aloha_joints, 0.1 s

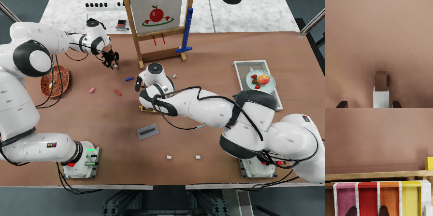R joints 89 51 -36 -90 43 139 -48, 371 119 52, 9 19 -98, 99 -11 7, 25. L joints 2 40 -14 -100 13 138 -68, 646 403 29, -1 0 -100, 74 -67 -1, 48. Camera -58 18 928, 36 1 -93, 0 -100 -1
[0.035, 0.703, -0.246, -1.743, 0.229, 2.402, -1.180, 0.54, 1.553, 0.883, -0.627, -1.565, 0.757, 2.431, -0.839, 0.28]

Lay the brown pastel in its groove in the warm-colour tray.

[0.020, 0.740, -0.235, -1.701, 0.239, 2.413, -1.190, 0.53, 1.543, 0.896, -0.605, -1.580, 0.781, 2.465, -0.862, 0.00]
